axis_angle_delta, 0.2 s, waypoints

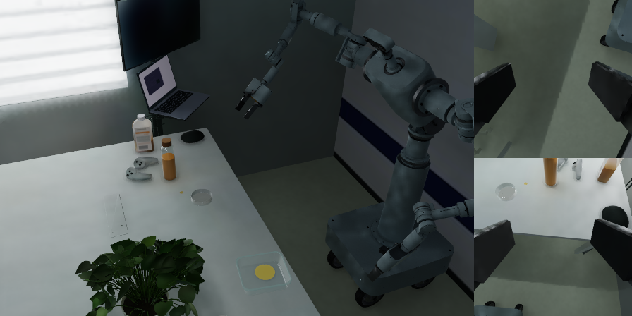R 708 -460 274, 67 6 -74, 10 -100 0, 88. L 559 550 92, 18 -30 -94, -95 -29 -8, 88. Base. Head 0 39. Camera 1454 1419 1373, -29 -77 -56, -93 36 0

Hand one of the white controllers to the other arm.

right position: 0.0 0.0 0.0; rotation: -0.13 -0.65 0.75 0.1; gripper: 8.8
left position: 0.1 -1.1 2.0; rotation: -0.31 0.30 -0.90 3.1; gripper: 8.7
base: 0.0 0.0 0.0
